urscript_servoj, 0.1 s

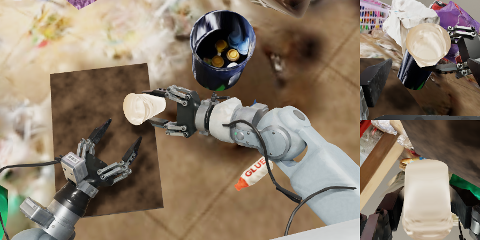R joints -67 72 5 94 151 -11 31, 440 61 222, 50 79 -36, -78 22 -58, 54. L joints 78 -51 -4 -83 -55 -25 41, 394 115 238, 68 -73 2, -68 -62 40, 88. Camera 108 66 1175, 29 -7 -96, -22 -97 0
servoj([-1.1646, 1.2550, 0.0790, 1.6367, 2.6319, -0.1976, 0.5444]) # right
rq_move(120) # right
servoj([1.3628, -0.8903, -0.0691, -1.4416, -0.9580, -0.4346, 0.7090]) # left
rq_move(33) # left

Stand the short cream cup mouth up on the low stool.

servoj([-1.1650, 1.2562, 0.0798, 1.6367, 2.6309, -0.1985, 0.5454]) # right
rq_move(126) # right
servoj([1.3448, -0.9094, -0.0599, -1.4367, -0.9424, -0.4272, 0.6872]) # left
rq_move(55) # left
